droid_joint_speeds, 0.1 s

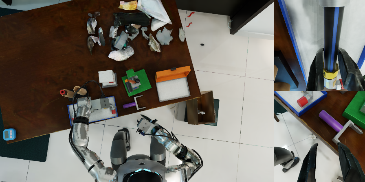R joints -9 -38 30 -45 24 54 4, 231 -12 79, 56 61 -55, 78 -62 11, 28. L joints -72 52 -90 44 -19 12 -68, 293 251 24, -14 1 -99, -98 -15 13, 18. Camera 261 5 1189, 10 -1 -99, -5 -100 0

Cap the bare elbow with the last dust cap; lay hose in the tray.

[0.00, 0.00, 0.00, 0.00, 0.00, 0.00, 0.00, 0.64, 0.04, -0.06, 0.00, 0.11, 0.00, -0.06, 0.02, 1.00]
